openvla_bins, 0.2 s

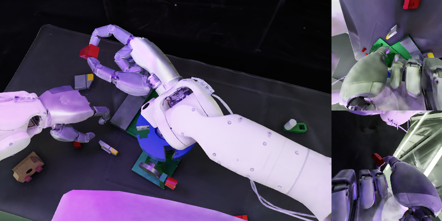R -134 -105 511, -99 -10 6, -11 94 -31, 19, tips -42 -80 197, -40 -106 198, -21 -75 99, -2 -79 92, 15 -87 82. L -173 43 693, 19 43 89, 51 -81 28, 27, tips -46 79 197, -44 114 198, -20 75 102, 0 77 96, 19 83 84. Camera 796, 0 -40 -92

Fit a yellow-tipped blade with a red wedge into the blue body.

128 128 128 128 128 128 0 128 128 128 128 128 128 128 128 128 128 128 128 128 128 128 129 134 135 130 122 133 79 128 128 128 128 128 128 128 128 128 128 128 128 128 128 128
